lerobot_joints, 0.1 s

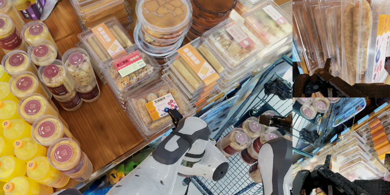R joints -5 -50 -10 -146 -2 124 -15, 389 -332 455, 47 1 -88, -1 100 0, 87. L joints -3 -11 -45 -145 60 128 -36, 425 -6 244, 66 43 -62, 52 34 79, 88. Camera 62 53 1238, 41 5 -91, 12 -99 0
{"right_j1.pos": -5.1, "right_j2.pos": -50.5, "right_j3.pos": -10.2, "right_j4.pos": -146.3, "right_j5.pos": -1.8, "right_j6.pos": 123.6, "right_j7.pos": -15.5, "right_grip.pos": 100, "left_j1.pos": -3.2, "left_j2.pos": -11.0, "left_j3.pos": -44.7, "left_j4.pos": -144.7, "left_j5.pos": 59.5, "left_j6.pos": 127.9, "left_j7.pos": -35.6, "left_grip.pos": 100}

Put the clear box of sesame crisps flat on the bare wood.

{"right_j1.pos": -5.1, "right_j2.pos": -50.5, "right_j3.pos": -10.2, "right_j4.pos": -146.3, "right_j5.pos": -1.8, "right_j6.pos": 123.6, "right_j7.pos": -15.5, "right_grip.pos": 100, "left_j1.pos": -2.5, "left_j2.pos": -4.6, "left_j3.pos": -50.0, "left_j4.pos": -143.2, "left_j5.pos": 70.6, "left_j6.pos": 117.6, "left_j7.pos": -46.7, "left_grip.pos": 100}
